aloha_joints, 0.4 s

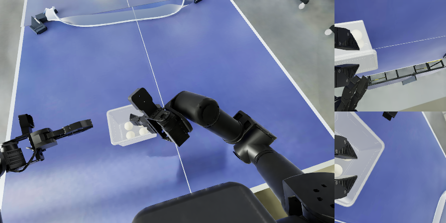R joints -37 -18 38 -121 -106 68 -78, 434 55 169, 59 41 -70, 57 -82 -1, 32. L joints -20 52 3 -81 87 85 -34, 447 250 153, 25 -93 -28, -21 -34 92, 27. Camera 148 12 747, 41 -12 -91, -27 -96 0
[-0.353, 0.904, 0.059, -1.416, 1.524, 1.483, -0.593, 0.25, -0.645, -0.321, 0.658, -2.119, -1.847, 1.189, -1.354, 0.30]

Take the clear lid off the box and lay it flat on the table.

[-0.502, 0.974, -0.228, -1.282, 1.464, 1.450, -0.852, 0.25, -0.706, -0.297, 0.755, -2.065, -1.823, 1.146, -1.333, 0.29]
